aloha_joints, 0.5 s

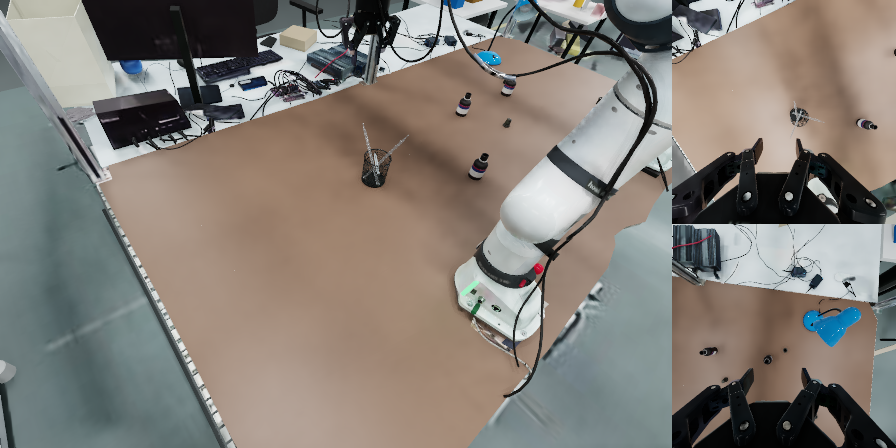R joints -6 4 4 -90 -2 103 -9, 623 -558 463, 15 -3 -99, 12 -99 5, 78. L joints -2 -7 2 -110 -1 103 25, 525 532 397, 0 -3 -100, -41 -91 2, 56. Camera -57 1143 755, 46 -46 -76, -63 -77 8
[-0.030, -0.120, 0.036, -1.921, -0.020, 1.802, 0.442, 0.63, -0.107, 0.078, 0.070, -1.562, -0.037, 1.795, -0.152, 0.89]

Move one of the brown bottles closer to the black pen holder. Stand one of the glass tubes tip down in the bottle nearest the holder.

[-0.041, -0.206, 0.047, -2.151, -0.008, 1.950, 0.650, 0.38, -0.057, 0.054, 0.124, -1.698, -0.055, 1.880, -0.268, 0.78]
